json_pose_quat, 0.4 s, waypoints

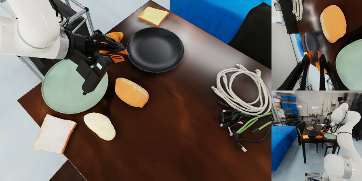R 756 2 85, 25 72 -65, -18 -62 -76, 28. Camera 1087 -282 633, -31 33 -89, 74 68 0
{"arm": {"position": [0.756, 0.002, 0.085], "rotation": [0.411, -0.898, 0.137, -0.078], "gripper": 0.028}}

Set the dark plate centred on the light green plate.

{"arm": {"position": [0.746, 0.015, 0.075], "rotation": [0.434, -0.885, 0.150, -0.071], "gripper": 0.025}}
